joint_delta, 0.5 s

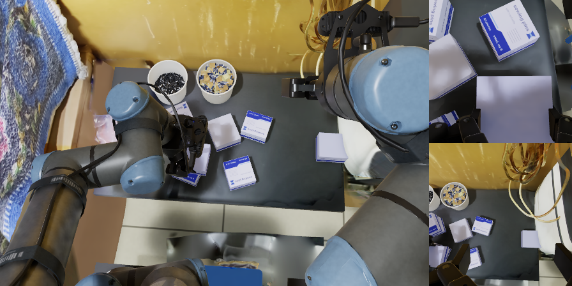R joints -41 -55 -111 -86 70 42, 371 -143 442, 46 0 -89, 4 -100 2, 88. L joints -76 -81 -140 -55 71 110, 340 93 95, -4 -34 -94, -99 10 1, 61. Camera 69 -3 1028, 32 5 -95, 8 -100 -3

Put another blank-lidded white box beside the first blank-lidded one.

L376406574572500345460
